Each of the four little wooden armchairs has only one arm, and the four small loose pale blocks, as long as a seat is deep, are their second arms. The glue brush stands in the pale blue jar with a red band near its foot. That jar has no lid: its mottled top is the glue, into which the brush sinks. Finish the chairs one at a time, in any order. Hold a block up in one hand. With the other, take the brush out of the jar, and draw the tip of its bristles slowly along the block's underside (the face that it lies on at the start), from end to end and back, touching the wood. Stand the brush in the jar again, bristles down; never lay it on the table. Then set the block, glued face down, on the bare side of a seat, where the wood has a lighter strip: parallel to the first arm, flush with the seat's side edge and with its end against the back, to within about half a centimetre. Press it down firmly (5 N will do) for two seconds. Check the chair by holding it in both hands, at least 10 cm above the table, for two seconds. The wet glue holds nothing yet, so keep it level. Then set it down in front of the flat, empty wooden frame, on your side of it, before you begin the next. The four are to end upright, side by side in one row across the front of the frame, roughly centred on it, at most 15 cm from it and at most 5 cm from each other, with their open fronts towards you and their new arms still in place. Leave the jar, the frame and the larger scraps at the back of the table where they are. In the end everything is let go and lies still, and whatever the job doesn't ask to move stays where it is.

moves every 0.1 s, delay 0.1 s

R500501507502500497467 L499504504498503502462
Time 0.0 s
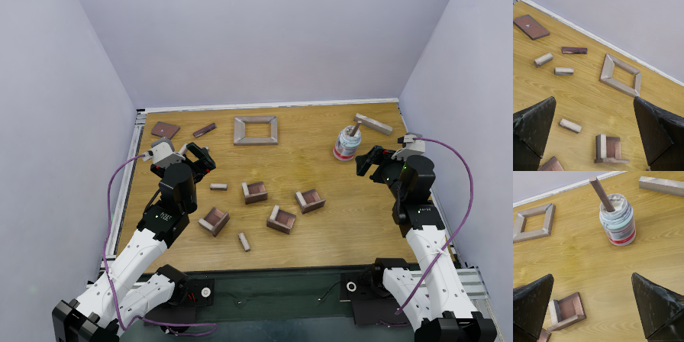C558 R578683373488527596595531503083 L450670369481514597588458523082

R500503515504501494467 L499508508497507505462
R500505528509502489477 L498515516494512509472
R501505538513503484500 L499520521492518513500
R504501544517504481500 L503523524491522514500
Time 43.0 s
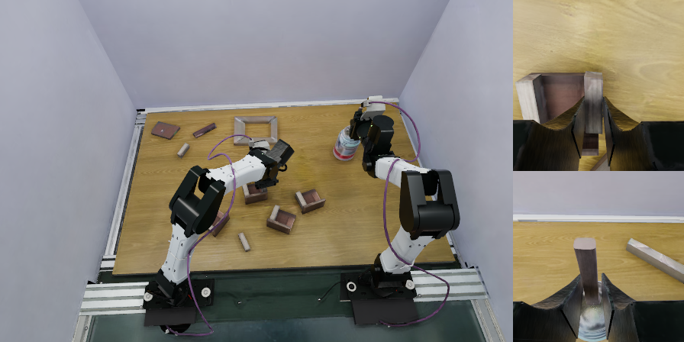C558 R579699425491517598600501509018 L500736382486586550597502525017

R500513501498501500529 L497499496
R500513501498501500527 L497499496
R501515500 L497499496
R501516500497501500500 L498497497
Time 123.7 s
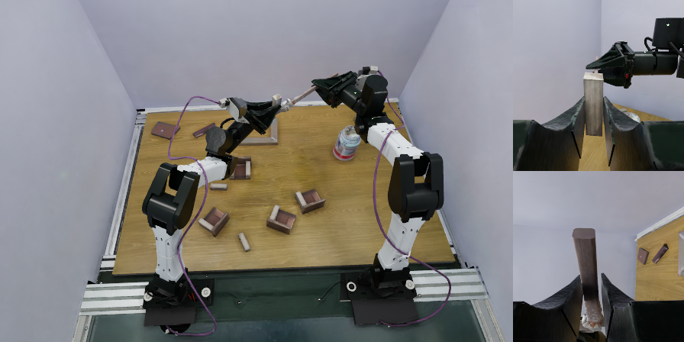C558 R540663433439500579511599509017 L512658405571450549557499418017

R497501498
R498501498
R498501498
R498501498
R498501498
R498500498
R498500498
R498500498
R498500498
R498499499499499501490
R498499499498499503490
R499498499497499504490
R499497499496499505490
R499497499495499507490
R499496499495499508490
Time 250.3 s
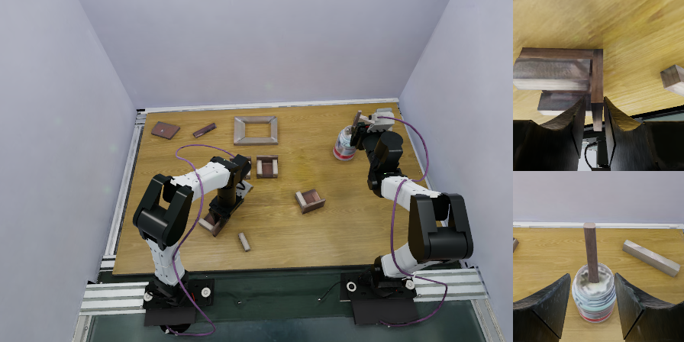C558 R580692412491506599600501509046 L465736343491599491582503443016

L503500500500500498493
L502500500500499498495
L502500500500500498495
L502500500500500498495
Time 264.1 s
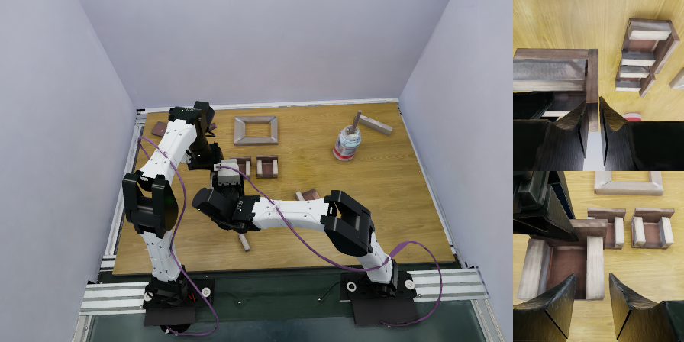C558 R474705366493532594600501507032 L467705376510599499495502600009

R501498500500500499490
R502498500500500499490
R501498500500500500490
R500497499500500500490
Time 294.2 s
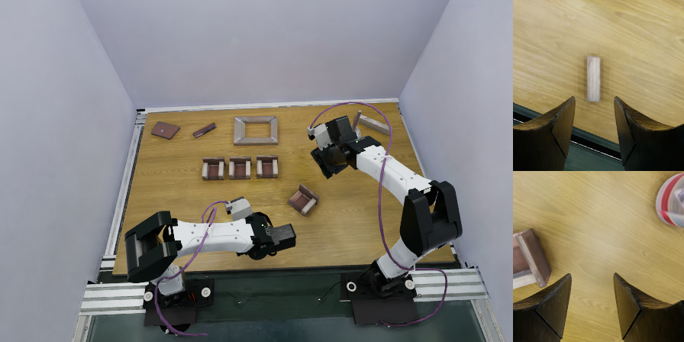C558 R555714384482585550583486554044 L486726327471577557590501544040

R524458538534512514500
R523457537534512515500
R523454537535511515500
R523452536535511515500
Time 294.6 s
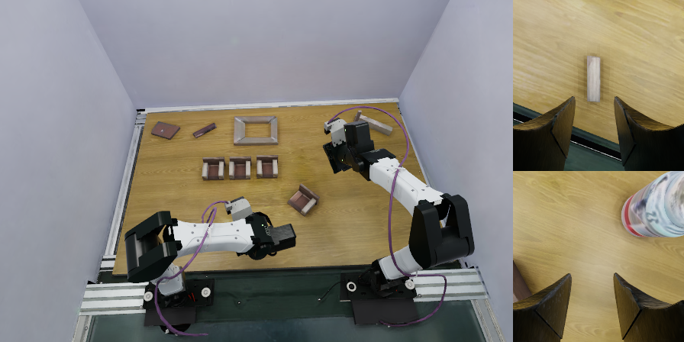C558 R562711391480570569590485541044 L486726327471577557590501544040

R524450535536511515500
R524448535537511515500
R525446534537511514500
R525445532536511514500
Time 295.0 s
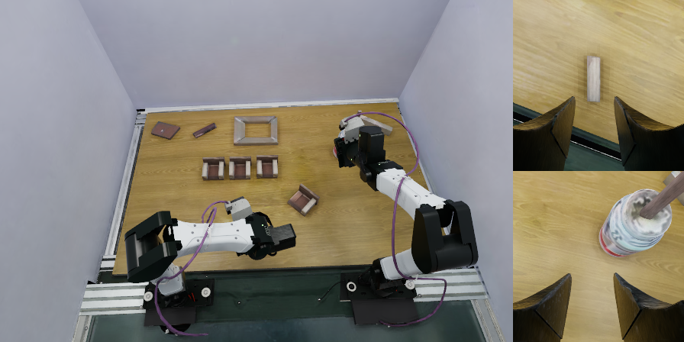C558 R569708399481551584595487529044 L486726327471577557590501544040

R519448526531509511500
R517451523528507510500
R516458519525506508500
R518465516522507508500
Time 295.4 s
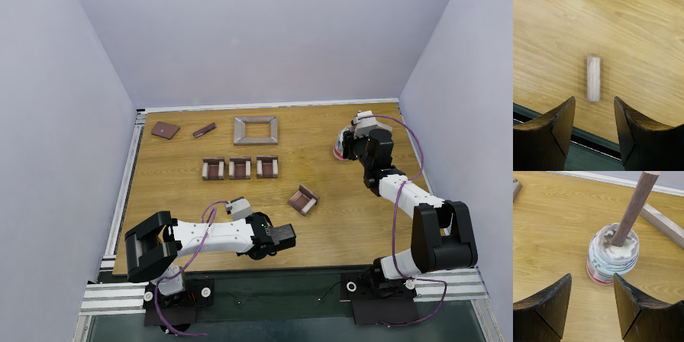C558 R572701405484530594598491520044 L486726327471577557590501544040

R518470513519506507500
R515471511517506506500
R515470510516506506500
R515471509516506505500
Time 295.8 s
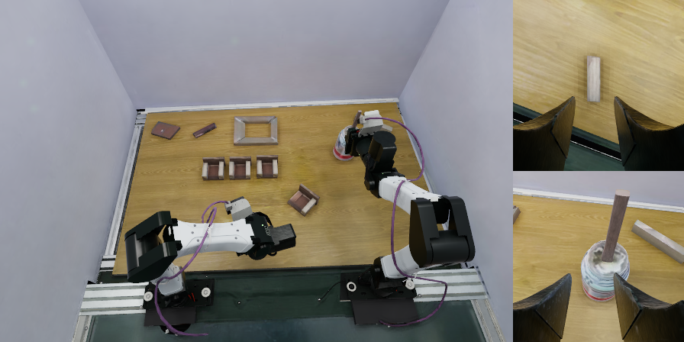C558 R575698409486519597599494515044 L486726327471577557590501544040

R517474508515506505500
R517476507514506505500
R516478505511505504500
R513478503510504503500
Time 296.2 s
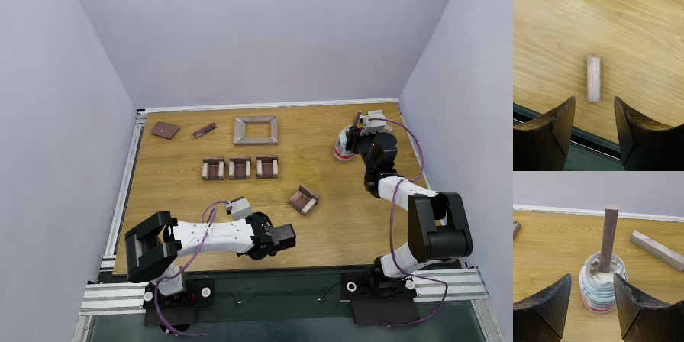C558 R576696411487512598599497513044 L486726327471577557590501544040

R512479502509504502500
R511481501508504502500
R511482501507504502500
R511484500506504502500
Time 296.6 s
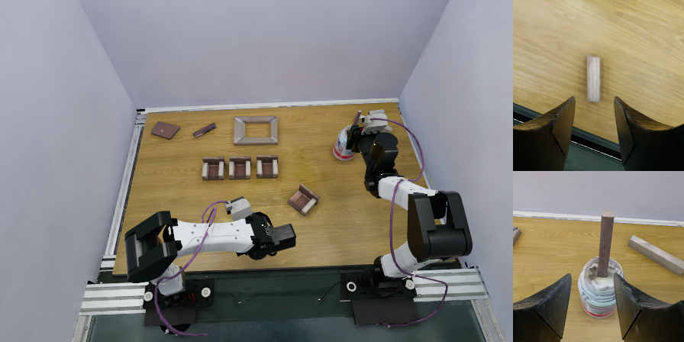C558 R576695411487509599599497513044 L486726327471577557590501544040

R511484500506504502500
R511484500506504502500
R511484500506504502500
R511484500506504501500
R511484500506504501500
R511485500506503501500
R510486500505503501500
R510487500505503501500
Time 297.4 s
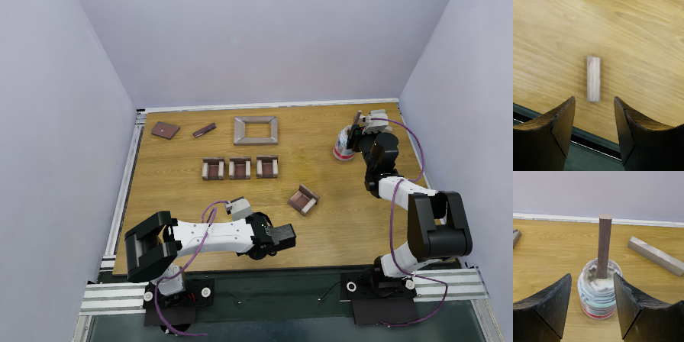C558 R577694411488508599599498512044 L486726327471577557590501544040

R508487500505503501500
R508487500505503501500
R508487500505503501500
R508488499505503501500
R508488500505503501500
R508488500504503501500
R508487500504503501500
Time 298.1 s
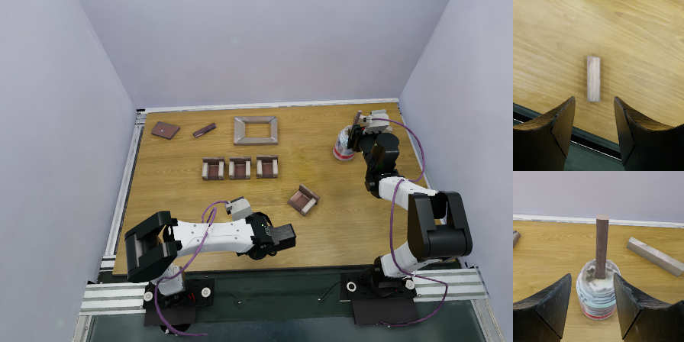C558 R577694411488507599599498512044 L486726327471577557590501544040

R508487500504503501500
R508487500504503501500
R508488500504503501500
R508487500504503501500
R507488500504502501500
R506488500504502500500
R506488500504502500500
R506488500504502500500
R506488500504502500500
R506488500504502500500
R506488500504502500500
R506488500504502500500
R505488500504502500500
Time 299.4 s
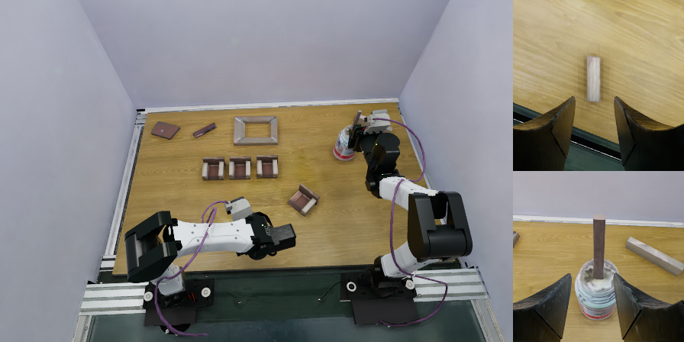C558 R578694411489507599599498511044 L486726327471577557590501544040

R503489500504501500500
R501490499503501500500
R501491499
R501492499
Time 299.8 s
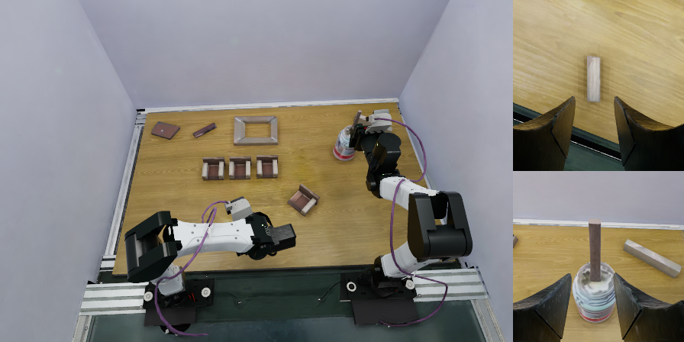C558 R579693412490506599599498510044 L486726327471577557590501544040

R501493499
R501493499
R501493499
R501499503 L499507502
R501504507 L497515503
R500511514 L495527506
R500520518 L496532508
R500521519500501501500 L499530510
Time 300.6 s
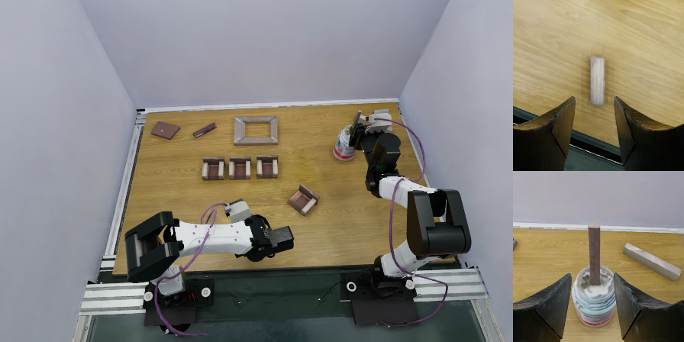C558 R579694413490504599599498510044 L484730327471577557590502543040

R500511521 L502524510
R499499522504500501500 L504518509
R499493523505500501500 L504514508
R499494520504500501500 L502513507
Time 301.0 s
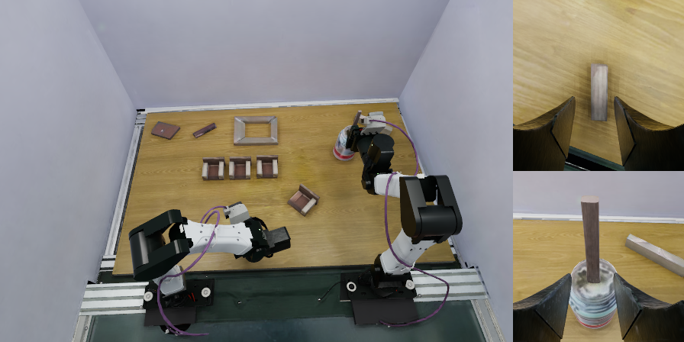C558 R579701418491507599600499510044 L483736328471577557590502543040

R499497516 L501511507
R499499515 L499508505
R499499515 L499506505
R499499515 L499505504
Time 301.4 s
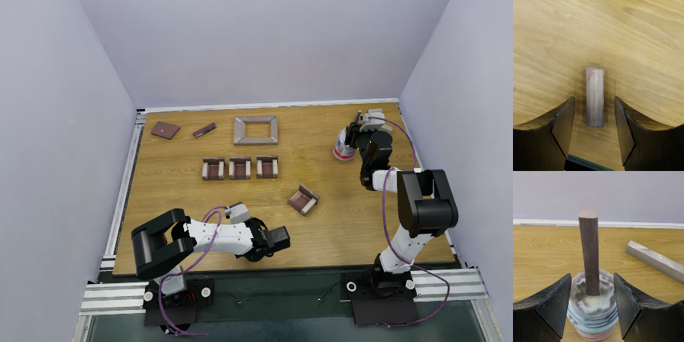C558 R579702421491505599600499510044 L484738329472577557590500543040

R499499515 L499504504
R499498512 L498504504
R499497509 L498504503
R499497507 L498504503
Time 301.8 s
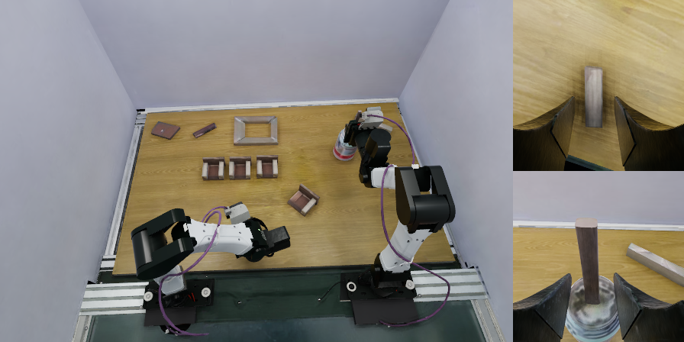C558 R579702424491505599600499510044 L484739329473577557590500543040

R499497506 L497504503
R499497506 L497504503
R499497506 L497504503
R499497506 L497504503
R499497506 L498504503
R499498506 L498503503
R499499504 L499502502
L499501502
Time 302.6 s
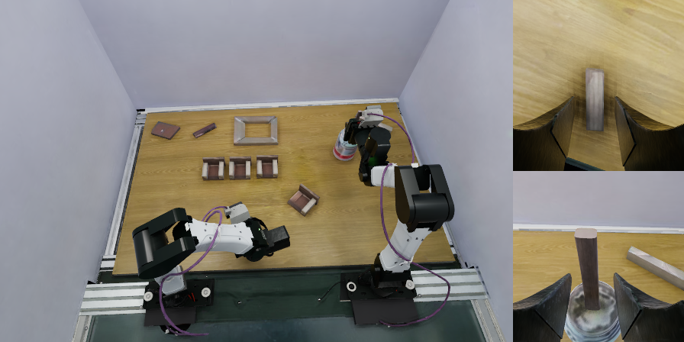C558 R578701425490504599600499510044 L484739329472577557590501543040

L500501502
L499501502
L499500502
hold
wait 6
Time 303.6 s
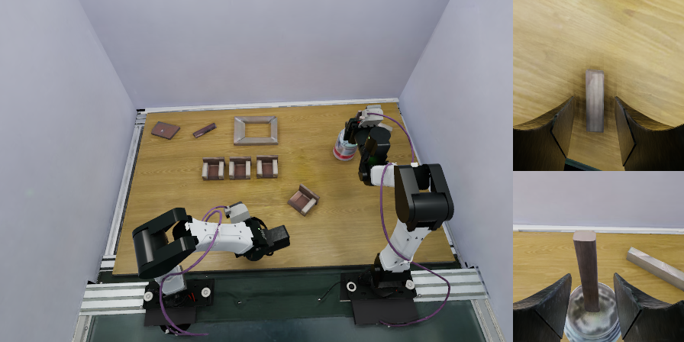C558 R579701425491504599600499509044 L484739330472577557590501543040

hold
R499500499500500500460 L500501500500500501460
R499500499500500500460 L500501500500500500460
R500500500500500500469 L500500500500500500473
R500501499500500499484 L500500500500500500484
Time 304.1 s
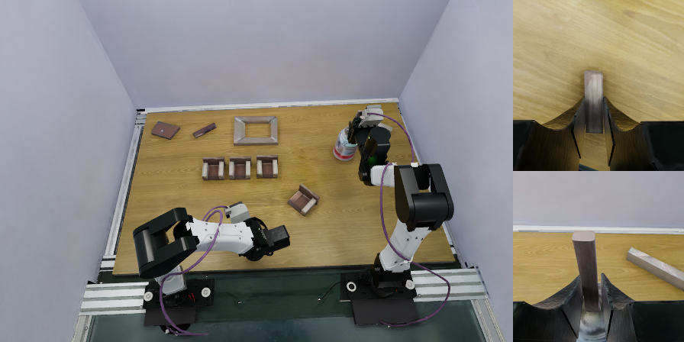C558 R579701425491504600600500509017 L483740330471577557590502543016

R500501499500500499484 L500500500500500500484
R500500499500500499484 L501500500500500500484
R500487500500500500490 L502487496
R500474500 L503475493
R500450501499500501490 L507452488
R500428499 L511432485502501498490
R500411496 L515423496508505495490
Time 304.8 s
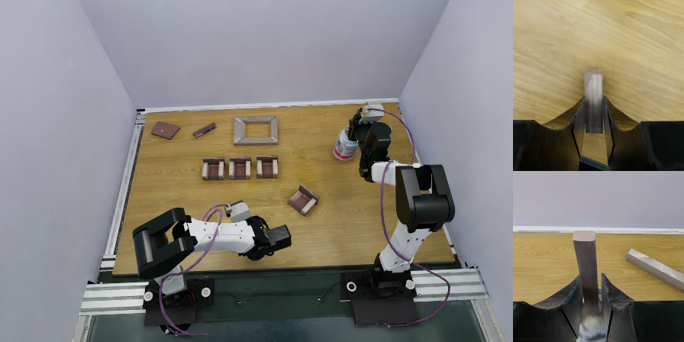C558 R578697427491506599600500509017 L484734329470577557590504543016

R499410493 L510425507512508495490
R500433491496499501490 L502444517514509497490
R500453492493499502490 L502458522515511499490
R500463492492499503490 L505467524515511498490
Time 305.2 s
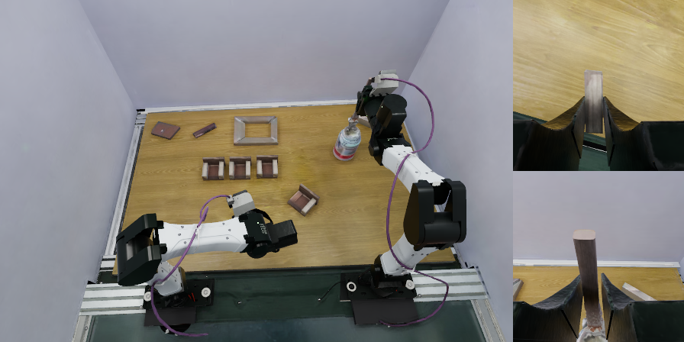C558 R578669428491498600600500509017 L489717330479573565593494537016

R501477491492499502490 L506475520512509498490
R502477492492497509490 L510474526514511495490
R503476493491496516490 L513471532517514494490
R504477496490494523490 L516466539521516492490
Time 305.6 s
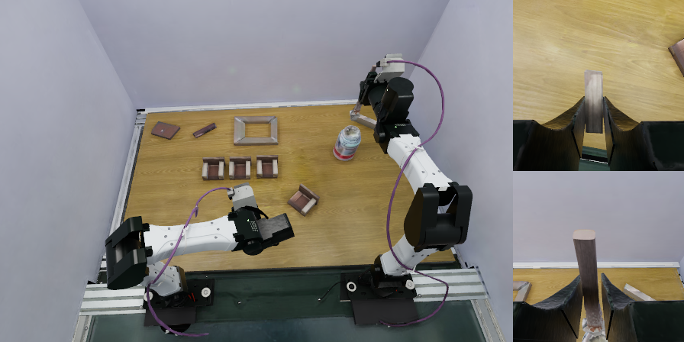C558 R578659429491504600599505509017 L489710336486564576596491525016

R503482498490493526490 L521459543523518490490
R499498501488492528490 L526456544525519489490
R496513503485491528490 L529454544525520489490
R494516503484490529490 L531452544526521488490
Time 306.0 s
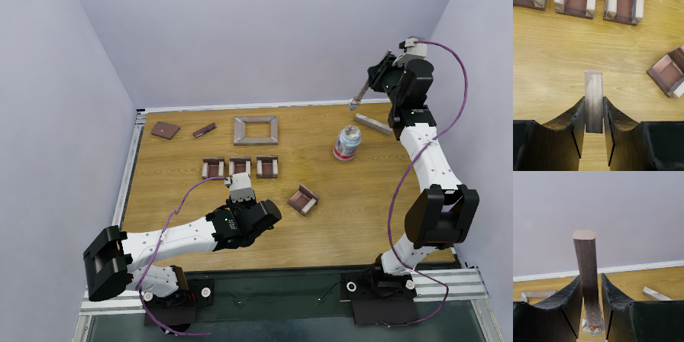C558 R581648430487505599595528511017 L490704348499550587598485509017

R493510502485490529490 L534449543526523487490
R492505501487491530490 L536446541526525486490
R490504500489491530490 L537442540527526485490
R490505498491493522490 L534448526522522486490
